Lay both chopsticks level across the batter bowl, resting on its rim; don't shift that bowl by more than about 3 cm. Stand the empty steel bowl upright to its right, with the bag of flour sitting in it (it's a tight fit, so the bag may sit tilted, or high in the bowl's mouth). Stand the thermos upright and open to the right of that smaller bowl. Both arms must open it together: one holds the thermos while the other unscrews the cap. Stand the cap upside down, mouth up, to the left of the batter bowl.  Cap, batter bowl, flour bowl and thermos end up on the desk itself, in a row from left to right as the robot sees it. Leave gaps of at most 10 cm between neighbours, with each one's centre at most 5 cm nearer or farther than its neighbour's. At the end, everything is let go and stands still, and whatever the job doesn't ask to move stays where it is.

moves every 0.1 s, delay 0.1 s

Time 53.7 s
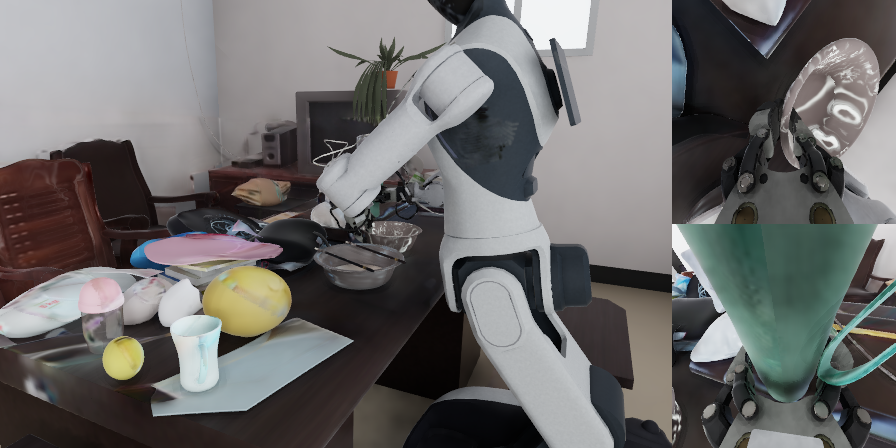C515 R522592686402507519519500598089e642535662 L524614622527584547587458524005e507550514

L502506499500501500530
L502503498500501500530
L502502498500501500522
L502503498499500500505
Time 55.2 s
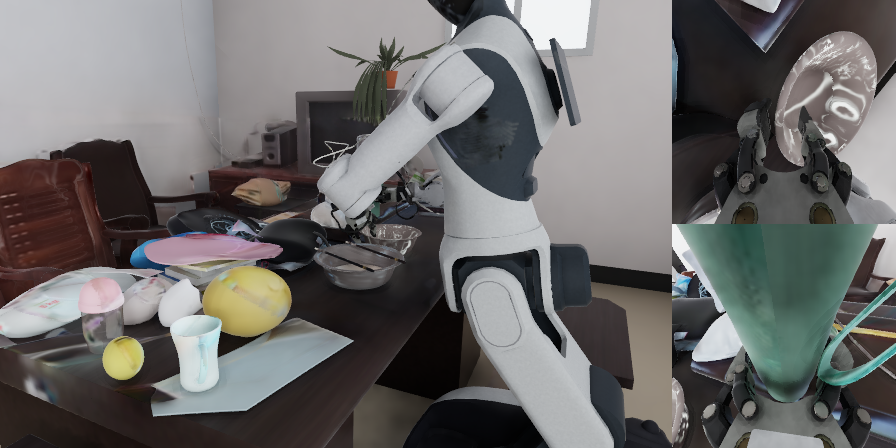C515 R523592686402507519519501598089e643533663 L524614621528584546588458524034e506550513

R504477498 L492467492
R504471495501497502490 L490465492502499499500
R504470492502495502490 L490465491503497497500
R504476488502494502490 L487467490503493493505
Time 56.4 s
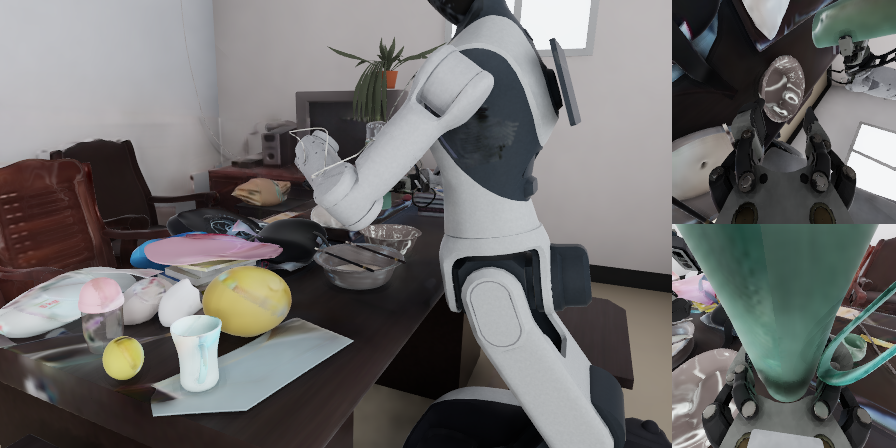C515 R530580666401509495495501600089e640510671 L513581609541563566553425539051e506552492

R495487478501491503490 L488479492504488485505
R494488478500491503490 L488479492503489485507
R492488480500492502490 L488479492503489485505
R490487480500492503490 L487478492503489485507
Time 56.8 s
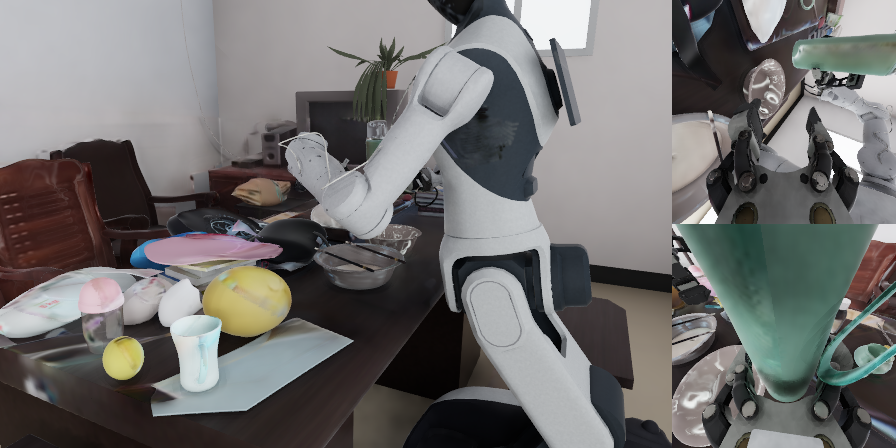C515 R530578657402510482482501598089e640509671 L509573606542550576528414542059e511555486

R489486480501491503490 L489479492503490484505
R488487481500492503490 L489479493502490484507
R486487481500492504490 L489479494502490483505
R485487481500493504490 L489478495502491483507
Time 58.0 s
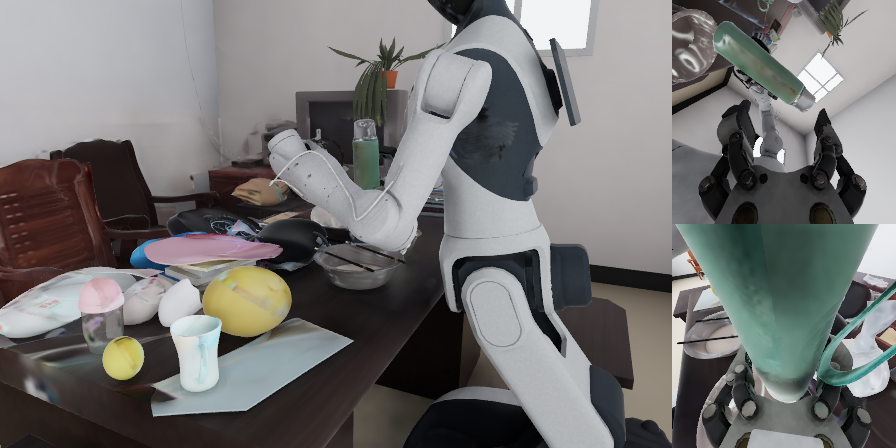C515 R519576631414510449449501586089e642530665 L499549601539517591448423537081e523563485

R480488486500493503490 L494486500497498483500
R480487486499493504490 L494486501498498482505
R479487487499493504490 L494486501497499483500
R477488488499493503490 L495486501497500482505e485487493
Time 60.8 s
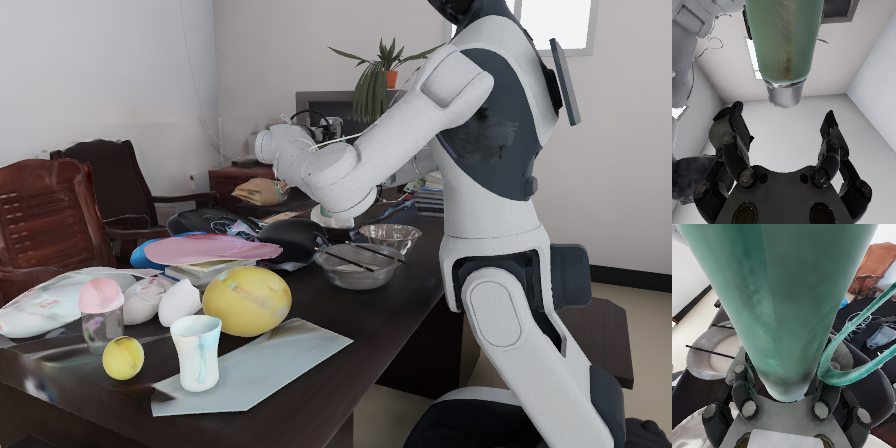C515 R494574612440508420420500560089e608547663 L491528602537492592407499537097e502541472

hold
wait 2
L504500508
L507499516
L510498523
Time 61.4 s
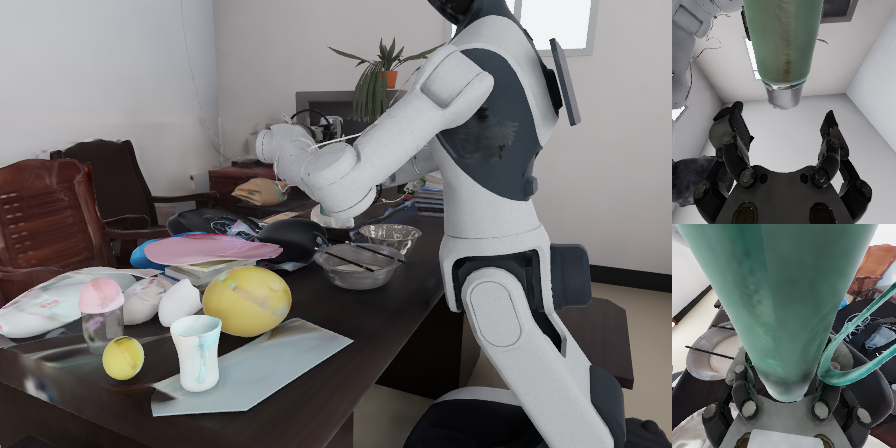C515 R494573612440507420420500560089e608547663 L491528603537491593407499537097e502541472

L509498524
L508498521
L505499511e495497508
L503500509e495495506
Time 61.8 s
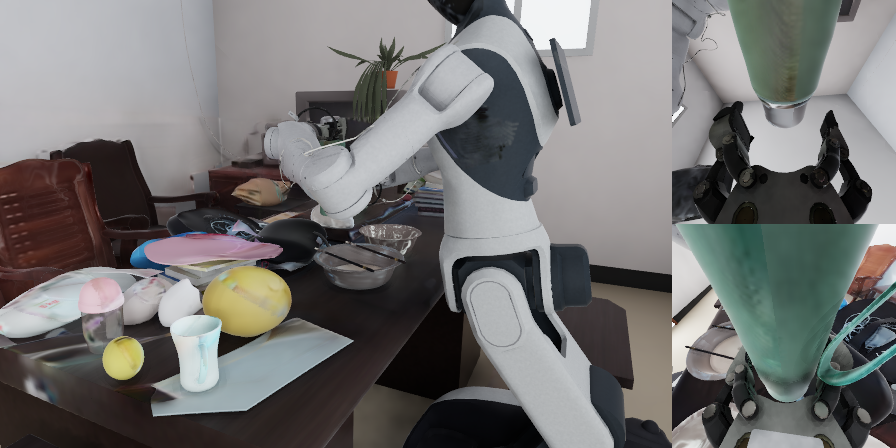C515 R494573613440507420420500560089e608547663 L495527613537491592407499537097e500543480

L503501510
L504500511
L504500509
L503500507
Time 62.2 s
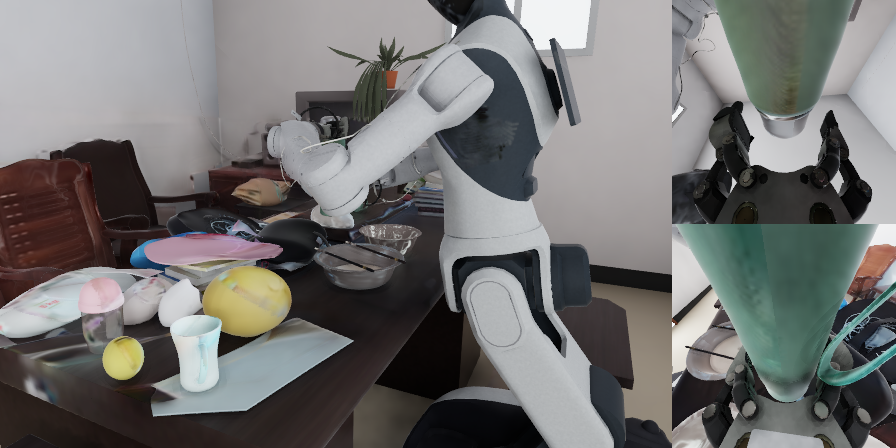C515 R494573613440507420420500560089e608547663 L497526616537491592407499537097e499542483

L502500506
L502501506
L502501506
L502501506
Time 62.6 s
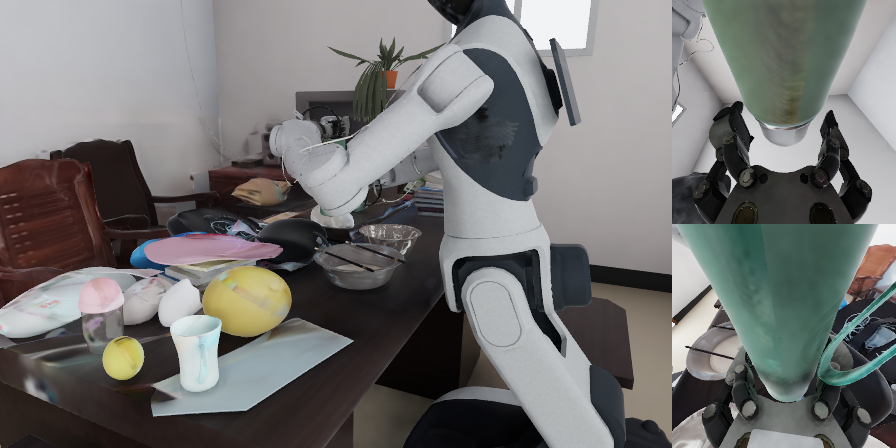C515 R494573613440507420420500560089e608547663 L498526619537491592407499537097e499542485

L501500504499500500460
L500501501499500500460
L500500500500500500460
L500501500500500500460
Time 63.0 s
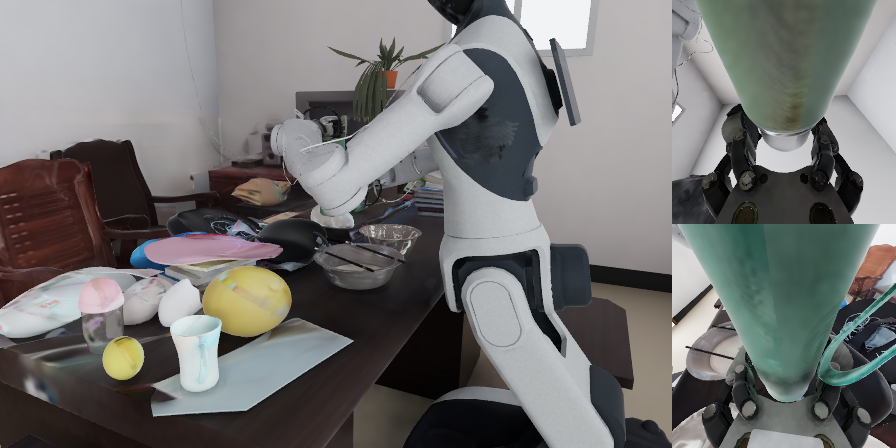C515 R494573613440507420420500560089e608547663 L498526620537492592407499537071e498542486

L500501500500500500460
L500501500500500500460
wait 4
R500500500500502500490 L499500500500497500490
R500500500500505500490 L499500501500494500490
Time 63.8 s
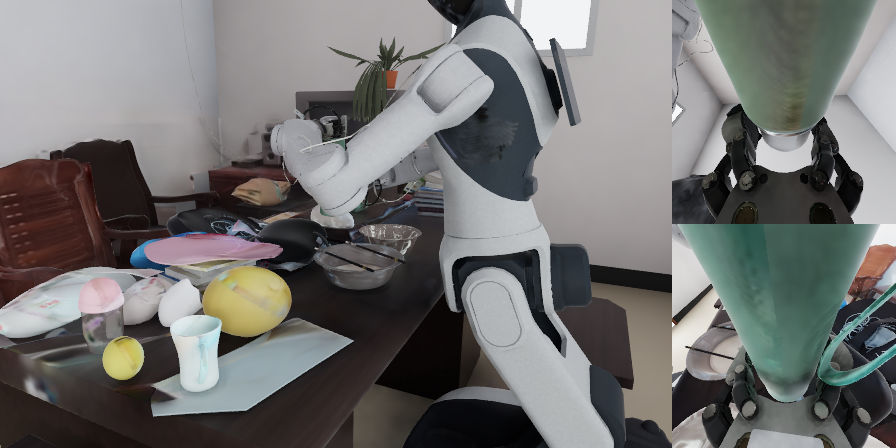C515 R493573613439507421421500561089e609547663 L498526620536492593407499537071e499543485

R500500500499508499490 L499500500500489500490
R500500500499511499490 L499500500500486500490
R501501500500512500490 L501501499500485500490
R501501500500512500490 L500501499500485500490
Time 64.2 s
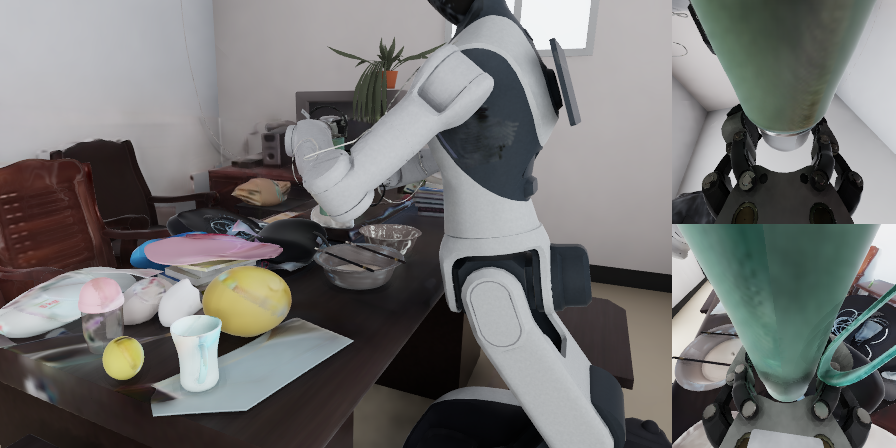C515 R493573613429507430429500571089e614547664 L497526621520491598402500520071e502545482

R502501500499512499490 L501500499500486500490
R502500500499512499490 L501500499500485500490
R501500500499511500490 L501500499500485500490
R501501501499511500490 L501500499499485500490
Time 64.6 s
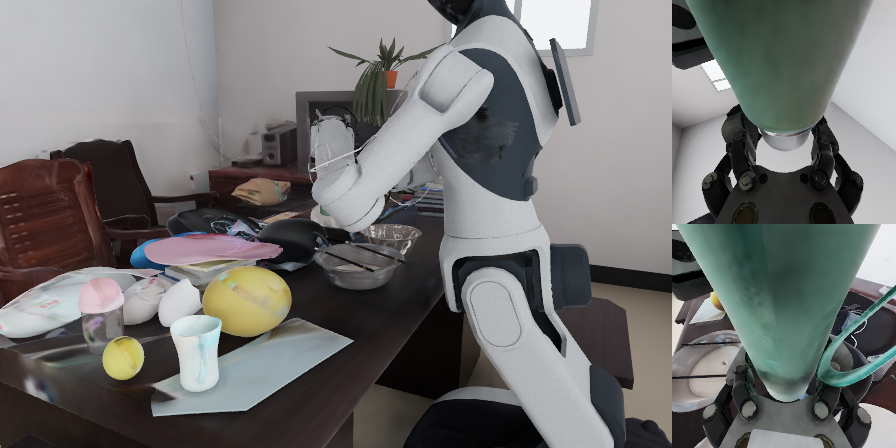C515 R492573614418507443443500582089e620547663 L496526620496491600400500496071e506549480

R501501501500512499490 L500500500500485500490
R502501501500512499490 L501500500500486500490
R502501501500512499490 L501500499500486500490
R501501501500512499490 L500500499500485500490e513514515
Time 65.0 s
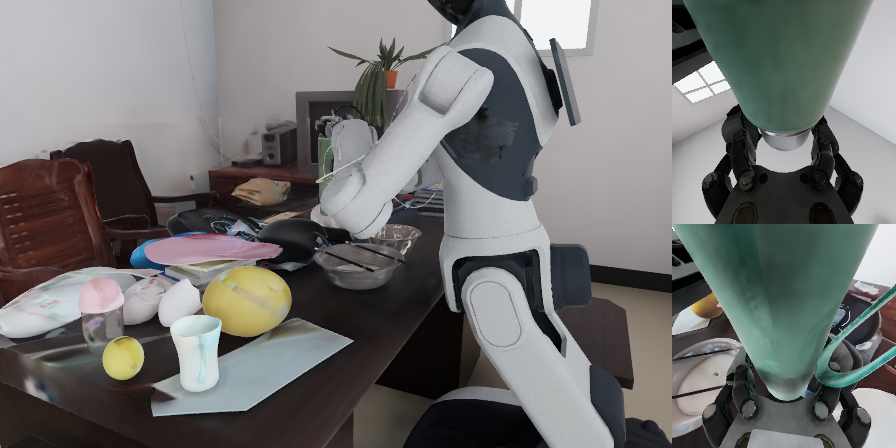C515 R492573615410507458458500591089e623548661 L495526620474491596403500474071e510554483

R501501501499512500490 L499500500500485500490e513514518
R501501501499512500490 L498500499500484499490
R501501500499507500490 L499496499500491500490
L501493500
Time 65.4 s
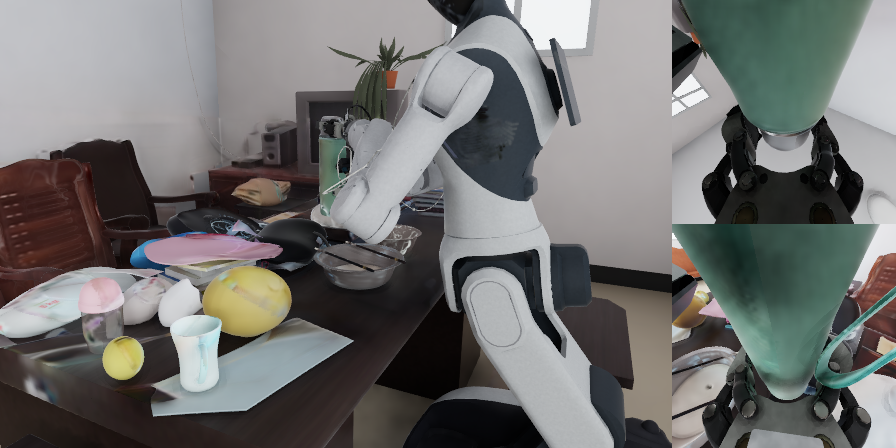C515 R492573615404507473473500596089e626550659 L495526620454492589411500454071e514558490

L499486500
L499481500
L499483500
L499486499
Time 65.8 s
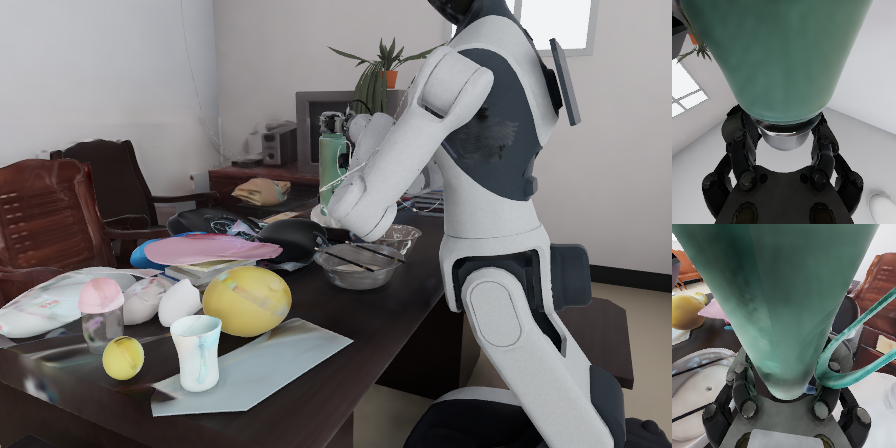C515 R492573615404507474474501596089e626550659 L495523620454493588411499454071e513557492

L499488499
L499487499e501501505
L499489500e502502505
L499491500
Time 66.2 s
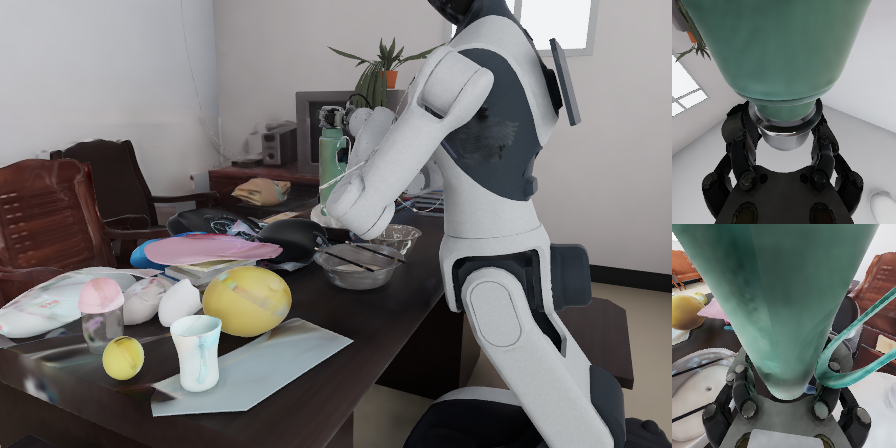C515 R492573615404507474474501597089e626550659 L495518620454492588412499453071e512557493

L500492500
L500491499
L500491499
L499492500
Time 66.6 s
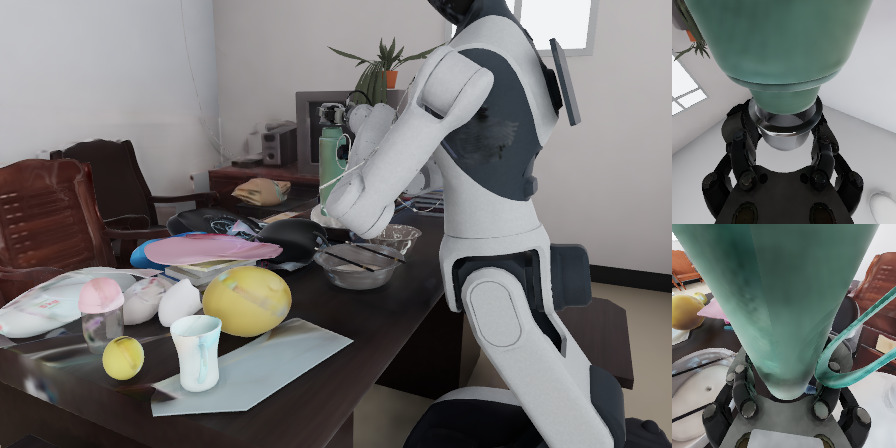C515 R492573615404507474474501597089e626550659 L495517620454493588411499453071e512557494

L499494500
L499496499
L500497499
L500497500
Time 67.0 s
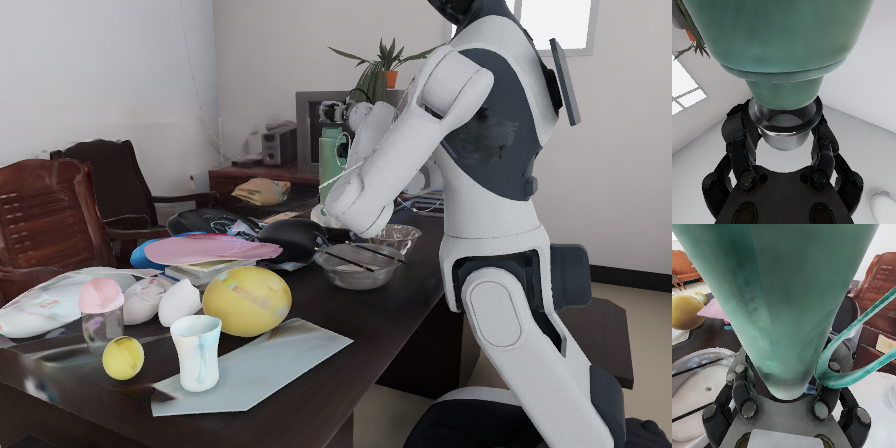C515 R492573615404507474474501597089e626550659 L495516620454492588411499453071e511557495

L499498500
hold
hold
hold
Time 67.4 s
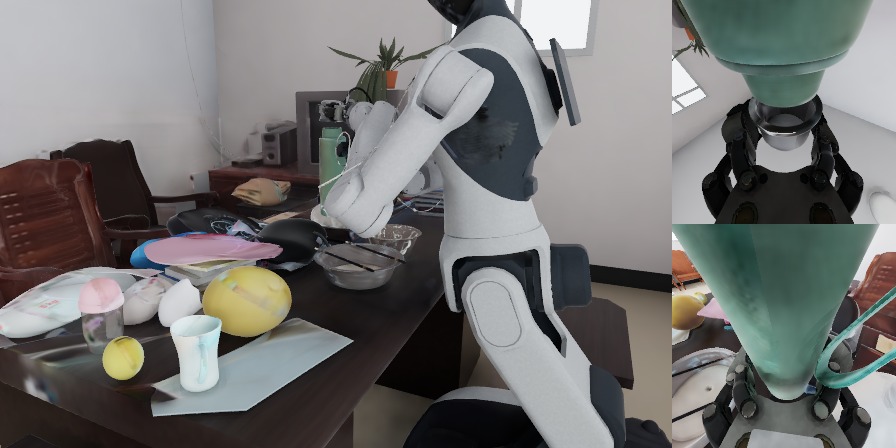C515 R492573615404507474474501597089e626550659 L494515620454492588412499453071e511556494

hold
R503500501 L499500495498501504490
R506500502 L498501490496502508490
R511500505501501500490 L496501484493503512490
R516501507 L496501480492503515490
R519502508500501500490 L494501478492503517490
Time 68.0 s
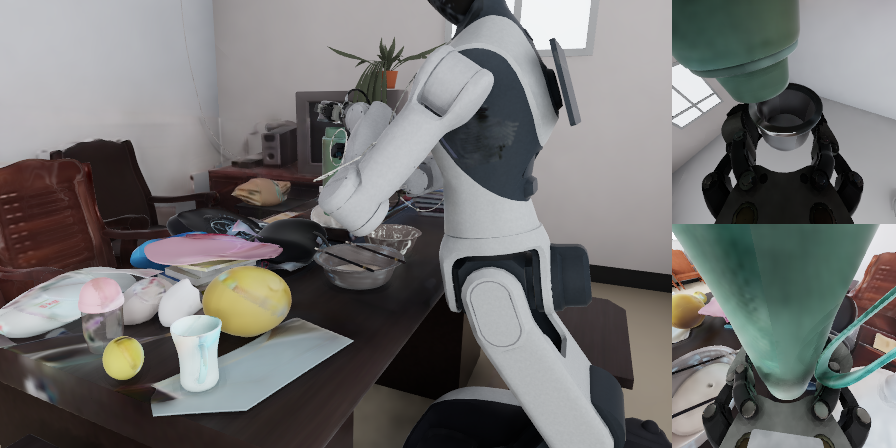C515 R494573616404507475475500597089e628549659 L494515616457492590411488457071e508554489

R520502509500502499490 L494503478491503518490
R520502508 L493506476491502517490
R520501508 L493507475492503517490
R520502509500501500490 L493510474492502517490
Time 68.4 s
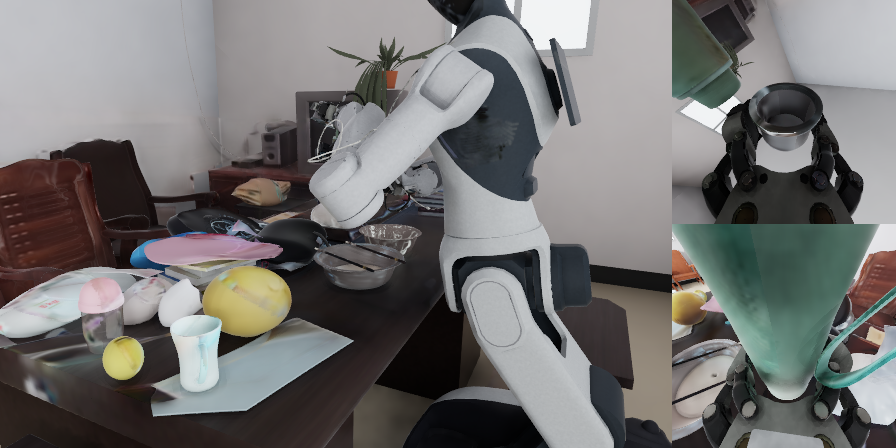C515 R503573619403507476476501597089e634542662 L491517606464494593416458465071e505544472

R520503510500502500490 L491514472491501517490e508478461
R520503510 L492517471492501517490
R519503510501501499490 L490518470493500517490
R519503511 L492521471492500516490
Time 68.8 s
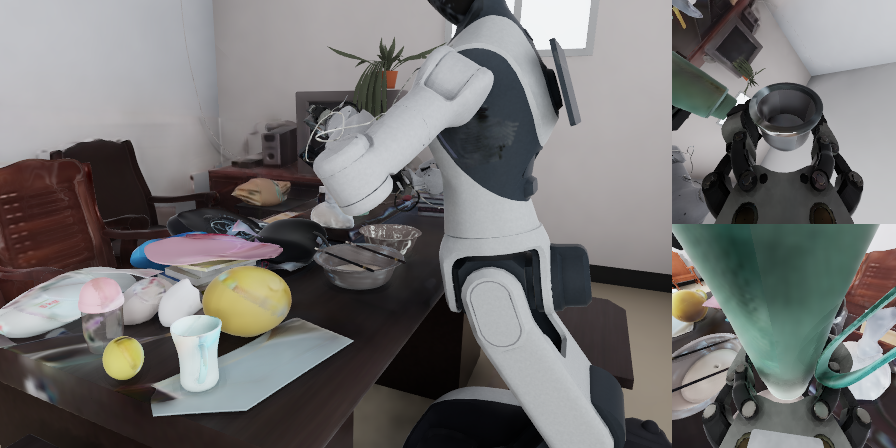C515 R511574623403507478478501598089e638535664 L488521595467495594430434472071e507534456

R519503511500502500490 L492521472492500515490
R518503513 L492522472492500515490
R518503512 L492523472492500515490
R517503513501501499490 L492524471491500515490
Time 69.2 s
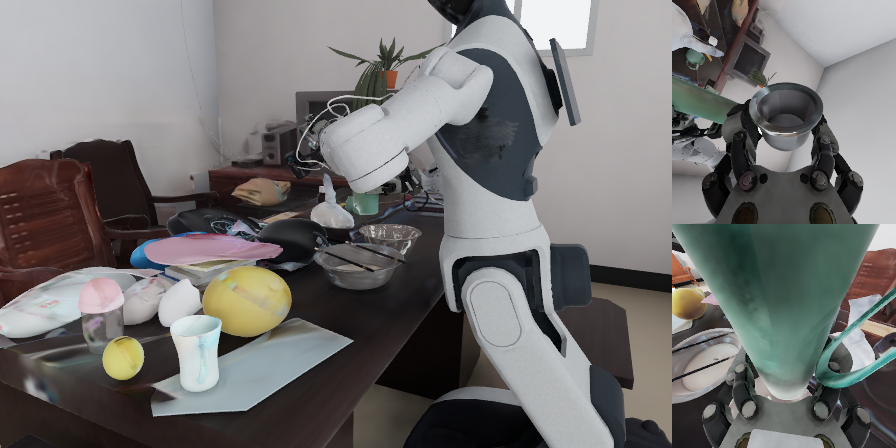C515 R517574627402506480480501598089e641528666 L485527585469496595446419479071e511523446

R517503513 L492525471491500516490
R517503514501501499490 L492525472491499516490
R517504514 L493526472491499515490
R516505515500501499490 L495526473491500516490
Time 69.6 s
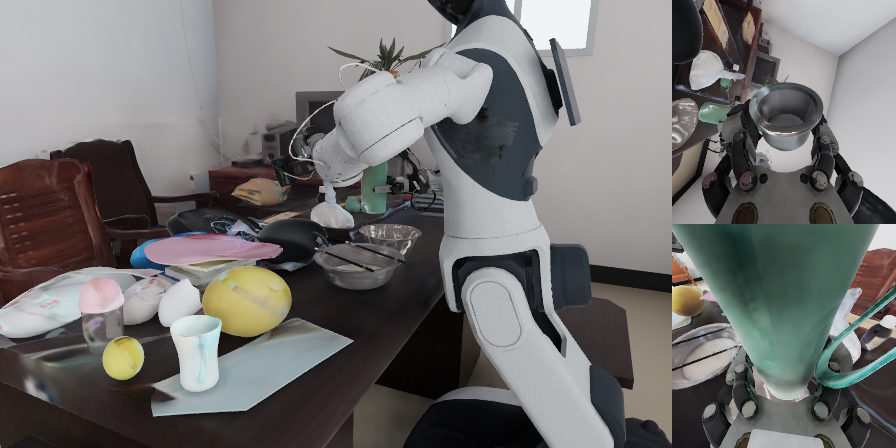C515 R524574633402506482482501598089e642519669 L482536572469499595470405490071e516511439

R515505516500502499490 L495527473491500516490
R515505517 L495527473490500515490
R515504517 L495527474490500515490
R514504518501501499490 L496527475490499516490
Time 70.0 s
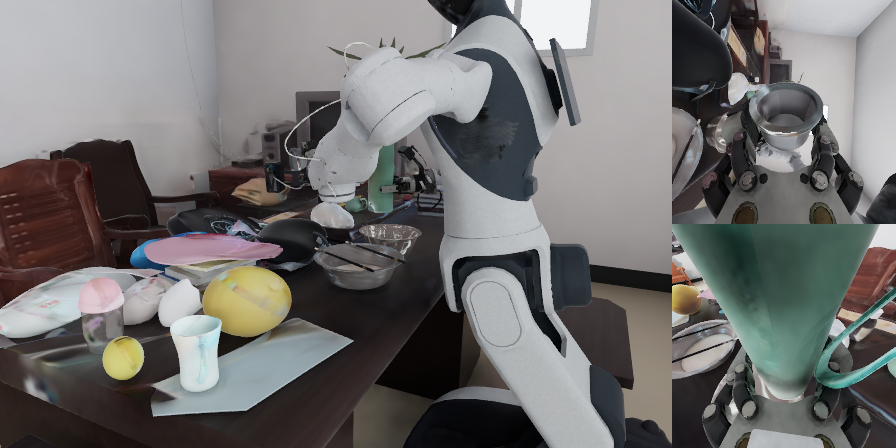C515 R529575638402506484484501599089e641513670 L480544563469503595492400500071e518504436

R514505518 L497528475490499516490
R514505518501502499490 L498528476490500515490
R514505518 L498528477490499515490
R513504518 L499527478490499515490
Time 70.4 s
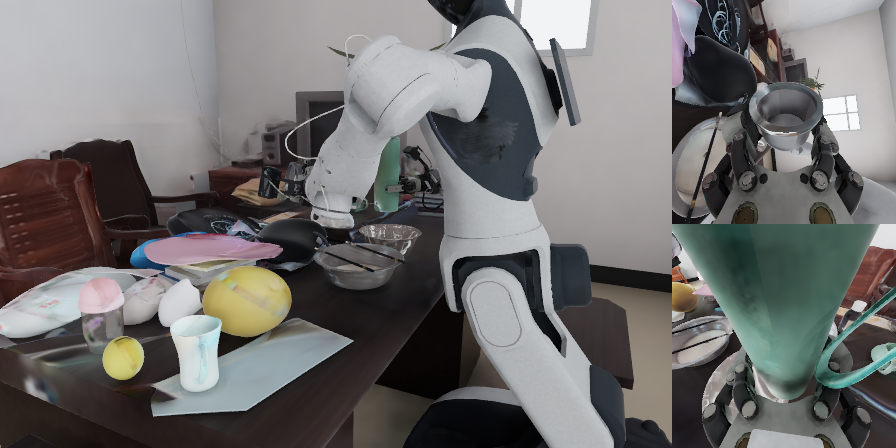C515 R535576645401507486486501599089e640507671 L478555552467508594520403515071e520500435

R513504519500501499490 L501528479490499515490
R513504519501502500490 L501529480490499515490
R514504518 L502530480489499515490
R514505518500502499490e494491503 L503529482489499515490
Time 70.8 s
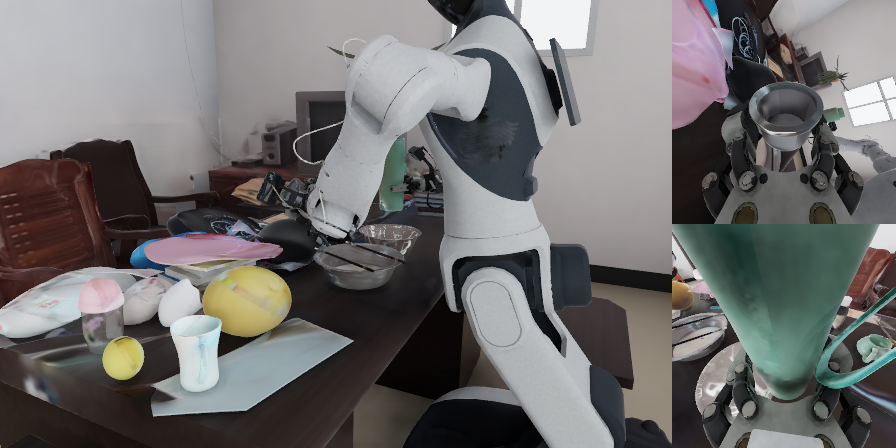C515 R540577652401506487487501599089e639504672 L478565544463513592543414529071e520500435

R514505519 L504529483490499514490
R514507516 L506529485490499514490
R514508517501502499490 L507530485489498514490
R514510517 L508530487489498514490
